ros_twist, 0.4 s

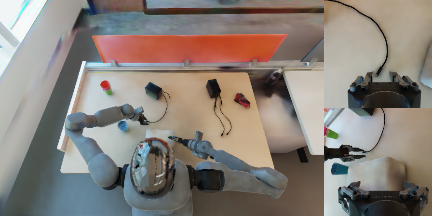R 293 -90 142, 40 57 -72, -8 -76 -65, 102. L 477 122 13, 13 -38 -91, -94 -34 1, 40. Camera -87 -39 1366, 46 3 -89, 1 -100 -2

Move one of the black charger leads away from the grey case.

right_twist: {linear: {x: 0.000, y: 0.000, z: 0.000}, angular: {x: 0.00, y: 0.00, z: 0.00}}
right_gripper: {position: 0.102}
left_twist: {linear: {x: 0.001, y: 0.000, z: 0.005}, angular: {x: 0.00, y: 0.00, z: 0.00}}
left_gripper: {position: 0.040}
